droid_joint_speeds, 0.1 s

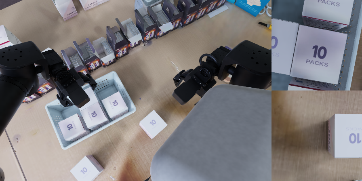R joints -57 -70 78 -162 8 80 72, 228 -197 185, -2 11 -99, 99 15 0, 92. L joints -93 32 -112 -71 -3 -43 -69, 448 150 143, -17 -1 -99, -12 99 1, 92. Camera 164 72 882, 25 -16 -95, -53 -85 0

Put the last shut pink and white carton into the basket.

[0.29, 0.02, -0.32, 0.07, -0.20, -0.14, -0.13, 0.00, -0.16, 0.55, 0.02, -0.91, 0.24, 0.96, -0.08, 0.00]
